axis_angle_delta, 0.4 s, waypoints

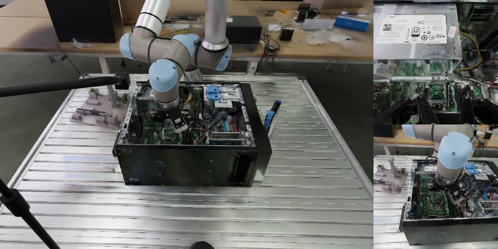R 412 -47 76, -38 0 -93, -2 100 0, 54. Camera 1095 35 688, -75 -2 -67, -3 100 0

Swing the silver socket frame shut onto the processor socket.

position: -1.8 -1.2 -2.4; rotation: -0.05 1.00 -0.01 2.9; gripper: 5.6
